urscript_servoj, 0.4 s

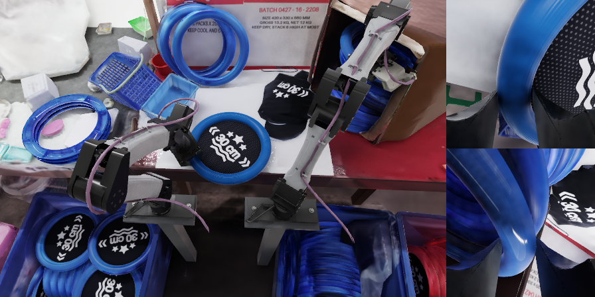R joints -33 115 125 -78 1 112, 407 -421 251, 30 -22 -93, -51 79 -36, 37. L joints -19 62 25 -33 -1 -53, 170 104 28, 32 -10 -94, 51 -82 26, 37. Camera -313 -55 872, 53 6 -84, 5 -100 -4
servoj([-0.5779, 2.0061, 2.1793, -1.3592, 0.0165, 1.9626]) # right
rq_move(147) # right
servoj([-0.3307, 1.0779, 0.4354, -0.5842, -0.0123, -0.9182]) # left
rq_move(146) # left

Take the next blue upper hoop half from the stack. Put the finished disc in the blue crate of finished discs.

servoj([-0.5587, 1.9444, 2.1175, -1.3134, 0.0442, 1.9971]) # right
rq_move(255) # right
servoj([-0.3695, 1.0242, 0.6035, -0.8012, -0.0385, -0.9809]) # left
rq_move(255) # left
